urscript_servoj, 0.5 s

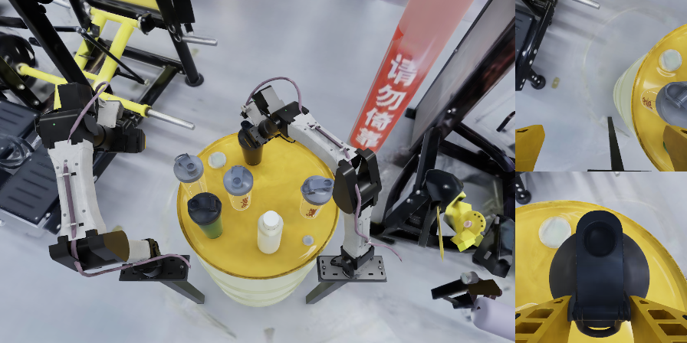R joints 36 112 102 -49 -4 -6, 393 -11 180, 37 36 -85, 69 -73 -1, 42. L joints 14 76 98 -85 6 12, 267 359 319, 47 2 -88, 0 -100 -2, 94. Camera -199 -17 986, 49 0 -87, 0 -100 0
servoj([0.6236, 1.9557, 1.7778, -0.8550, -0.0653, -0.1084]) # right
rq_move(141) # right
servoj([0.2396, 1.3280, 1.7174, -1.4809, 0.1018, 0.2180]) # left
rq_move(0) # left

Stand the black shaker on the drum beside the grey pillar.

servoj([0.6198, 1.9574, 1.8195, -0.8596, -0.0727, -0.1083]) # right
rq_move(154) # right
